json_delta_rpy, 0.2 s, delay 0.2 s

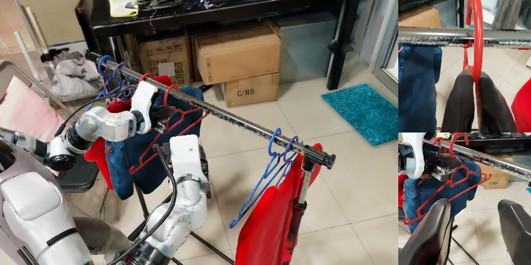R 283 -196 228, 71 67 -22, 69 -72 0, 42. L 389 -38 194, 94 1 -34, 1 -100 -1, 5. Camera -54 -559 735, 53 51 -68, 64 -77 -7

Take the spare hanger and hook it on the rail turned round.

{"right": {"grip": 0.56}, "left": {"position": {"x": 10.8, "y": 0.4, "z": -12.7}, "grip": 0.00}}
